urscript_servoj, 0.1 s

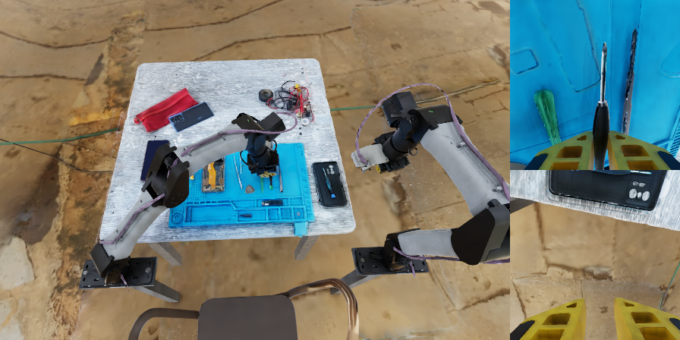R joints 10 75 70 -76 0 -94, 236 -361 175, 16 2 -99, 96 24 16, 19. L joints -53 147 134 -65 15 -53, 290 -61 40, -9 -32 -94, -1 -95 32, 8. Camera -170 13 876, 49 -3 -87, -5 -100 0
servoj([0.1681, 1.3017, 1.2142, -1.3197, 0.0037, -1.6454]) # right
rq_move(204) # right
servoj([-0.9279, 2.5661, 2.3450, -1.1375, 0.2604, -0.9307]) # left
rq_move(232) # left

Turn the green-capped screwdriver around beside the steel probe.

servoj([-0.9303, 2.5773, 2.3272, -1.1129, 0.2772, -0.9434]) # left
rq_move(255) # left
